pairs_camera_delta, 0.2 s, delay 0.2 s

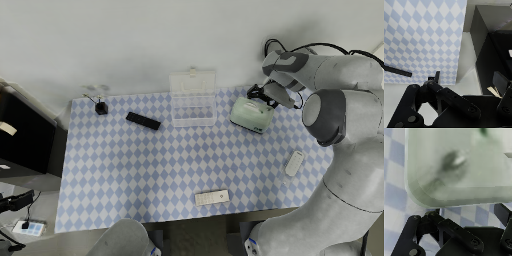R 300 -102 1065, -41 54 74, -87 -48 -13, 87. L -524 200 660, -6 -8 100, -99 11 -5, 88. Camera 950, 0 -41 -91

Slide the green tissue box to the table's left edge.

R: position x=-27 y=+64 z=-32 rotation rx=-4.0 ry=+4.4 rz=-3.0 grip=-1 | L: position x=+0 y=+0 z=+0 rotation rx=+0.1 ry=+0.0 rz=+0.0
